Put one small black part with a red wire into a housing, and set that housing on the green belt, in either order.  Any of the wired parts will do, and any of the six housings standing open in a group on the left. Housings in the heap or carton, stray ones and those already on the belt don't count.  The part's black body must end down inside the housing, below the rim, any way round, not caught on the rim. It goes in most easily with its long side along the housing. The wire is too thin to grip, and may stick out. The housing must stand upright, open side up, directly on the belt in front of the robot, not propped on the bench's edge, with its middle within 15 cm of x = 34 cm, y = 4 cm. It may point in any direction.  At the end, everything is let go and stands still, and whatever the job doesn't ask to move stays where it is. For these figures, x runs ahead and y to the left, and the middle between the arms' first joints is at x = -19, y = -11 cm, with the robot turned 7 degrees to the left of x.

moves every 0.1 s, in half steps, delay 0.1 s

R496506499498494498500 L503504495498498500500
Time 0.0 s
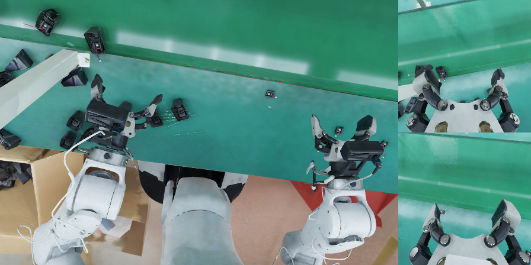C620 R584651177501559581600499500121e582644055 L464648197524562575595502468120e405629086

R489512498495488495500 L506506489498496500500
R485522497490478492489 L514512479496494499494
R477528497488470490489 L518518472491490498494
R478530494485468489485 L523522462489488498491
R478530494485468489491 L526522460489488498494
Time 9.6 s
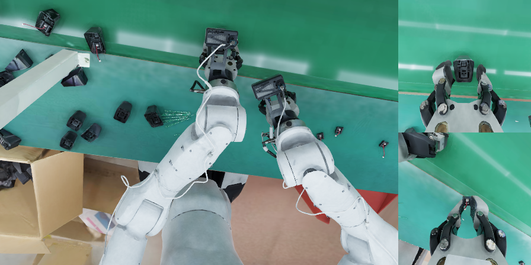C620 R547680182487592537593499536014e607618102 L514691207503586551600500493054e462633112

R473498516500518502490e476502521 L487442476510504498500
R465498528500514500490e466500534 L473440479512504497500
R460494535502512500490 L464436483514504499500
R474494522502508500490 L477464489508502500500
R473498518500506500490 L469470498506502499505
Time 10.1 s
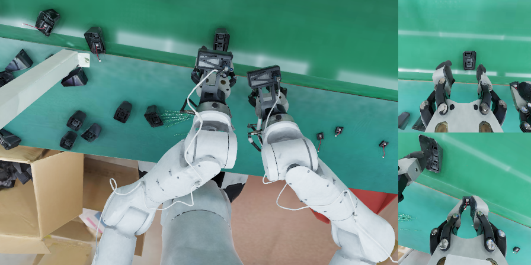C620 R540679187491591540597500523014e600619107 L510676203506581559599500489054e453636108

R468502521500510500490 L454462504508502498505
R457500528502512502490 L439452509510502500500
R469500517500508502490 L458470503506502501500
R469500517500508500490 L458468503508502498500
R464502522500512500490 L452460504510504498500
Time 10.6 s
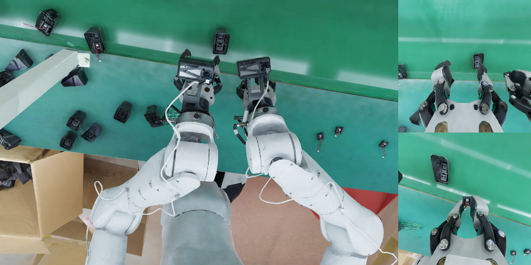C620 R534679192494591541599500515014e593619112 L501668204509577563599500487059e445637106

R452500525502512500490 L439452509510502500500
R467500517502508500490 L458468505506500501500
R466502515500506500490 L458466503508502498500
R465506518500510500490 L451460502510504498500
R457504517502510502490 L442456508510502500500
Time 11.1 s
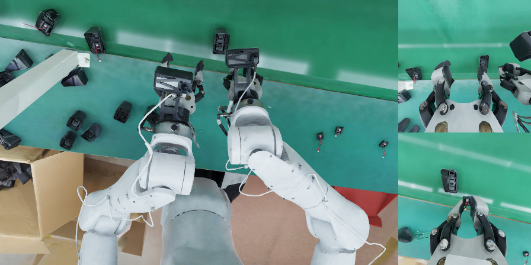C620 R525680197498591542600500505014e582620116 L489656205512571569599500483059e435637104

R466504513502508500490e453510502 L458468505508500500500
R471506510500508500490e455512499 L464474504506500499506
R470510502498508502490 L470478502504502499506e467492499
R472510502498506502490 L470478504e470492502
R478508503500506500490 L477482505504500501500
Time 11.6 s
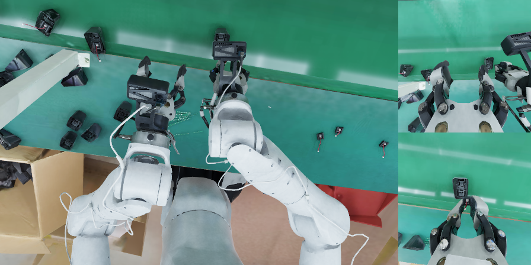C620 R518681200501590543600500498014e572621117 L481649206513568572598500482064e428637102

R482506502 L480484504
R484504501500502500490 L484490501504500499500
R486504501500502500490e474512491 L484492501
R488504501500504500490e473514489 L486494501
R483508496 L484492503502500500500
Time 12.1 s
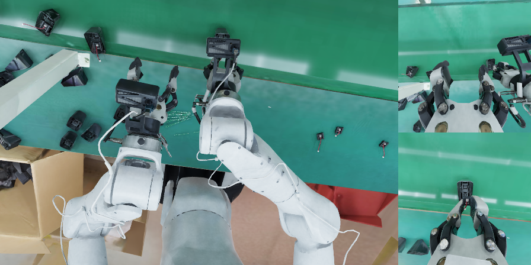C620 R516682202503590544600499495014e567621117 L479646206514566574598500481064e425636102

R485506497 L486492501e478492503
R492502500 L490496500e480492502
R496502499 L494498501
hold
hold
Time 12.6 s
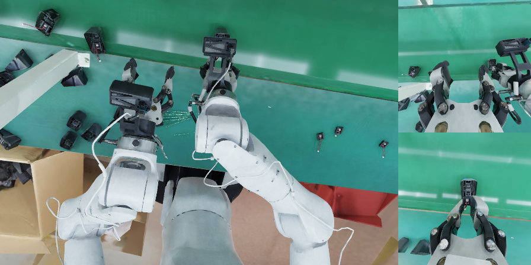C620 R514682201503590543600499494014e564622117 L477645207514565575598500481064e423635102

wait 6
R501508504
R504516507
R506518507
R505516505
R503508503
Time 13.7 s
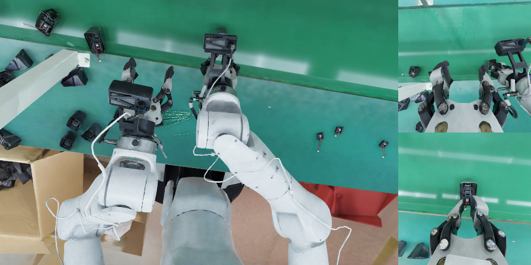C620 R515685203503590543600499494014e563622116 L477645207514565575598500481064e422635102

R500508502e486510491
R501510504e483510489
R498516500
R501514504
R500506502
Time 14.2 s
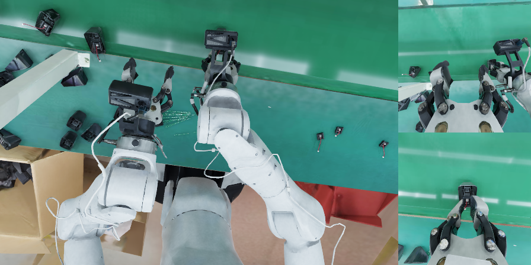C620 R515688204503590543600499494014e560623115 L477645207514565575598500481064e422635102

hold
hold
hold
R500500500500500502514
R500500500498500502508
R502502502500500500506
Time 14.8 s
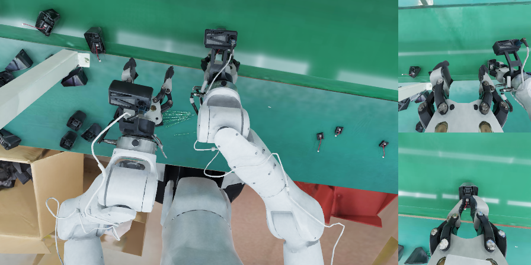C620 R514688204502590543600500494019e560623115 L477645207514565575598500481064e422635102

hold
hold
hold
R503486495
R504470489502500500500
R506444480506500501512
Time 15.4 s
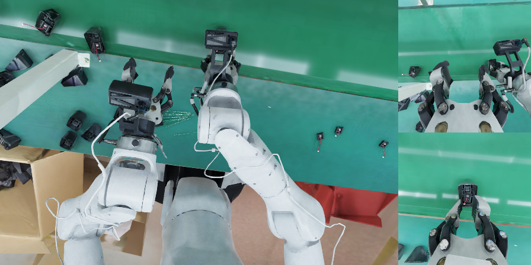C620 R515687203503590543600500494022e562624115 L477645207514565575598500481064e422635102

R508428472510500500512
R511424465510498500519e545516482
R512426461510498500513e541514483
R507442468506500501513
R505458476504498501507
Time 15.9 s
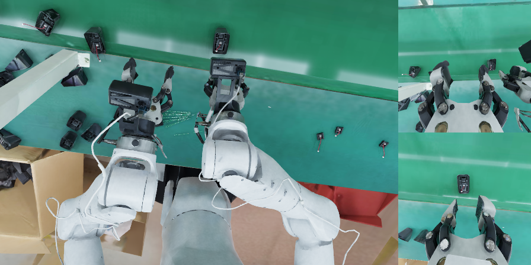C620 R518669195503587549600500494046e572626112 L477645207514565575598500481064e422635102

R504476491
R504488499
R502496502e495504497
Re493504497
R498500498
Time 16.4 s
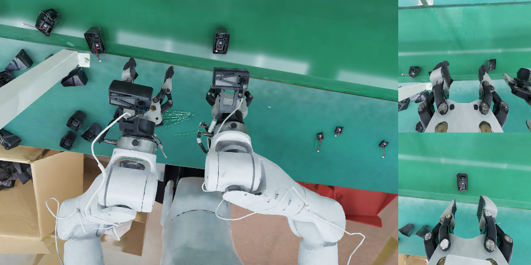C620 R519666194503586551600500494049e575626112 L477645207514565575598500481064e422635102

R495500497
R498498498
hold
hold
hold
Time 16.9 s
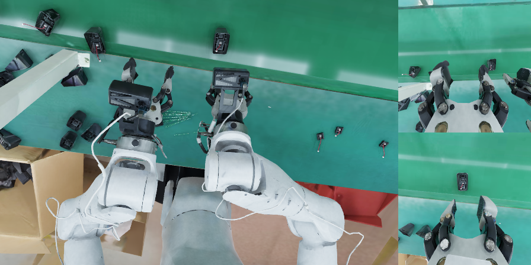C620 R518666194503586551600500494049e574627112 L477645207514565575598500481064e422635102

hold
hold
hold
hold
hold
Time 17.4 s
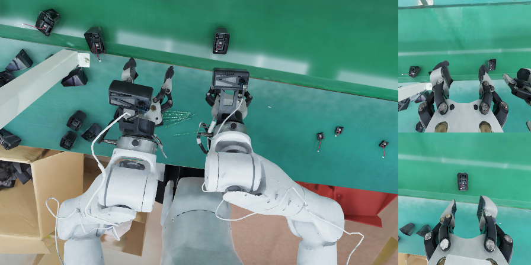C620 R518666194503586550600500494049e574627112 L477645207514565575598500481064e422635102

hold
hold
hold
hold
hold
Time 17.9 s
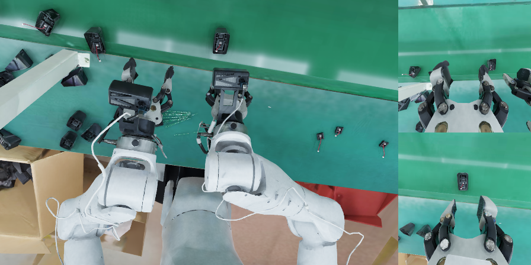C620 R518666194503586550600500494049e574627112 L477645207514565575598500481064e422635102

done
